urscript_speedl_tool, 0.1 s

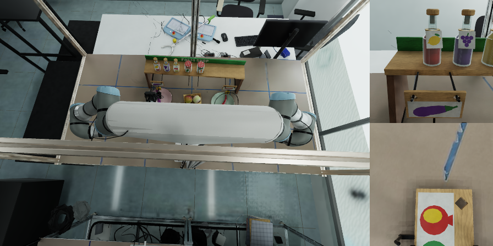R 344 1512 452, -16 99 -5, -30 0 95, 71. L -273 1293 690, 6 39 92, 100 -1 -6, 62. Camera 1540, -1 96 29, 100 1 0

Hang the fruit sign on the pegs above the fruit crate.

speedl(in_tool([0.000, 0.000, 0.000, 0.00, 0.00, 0.00]), a=5) # right
rq_move(77) # right
speedl(in_tool([0.000, 0.000, 0.000, 0.00, 0.00, 0.00]), a=5) # left
rq_move(75) # left
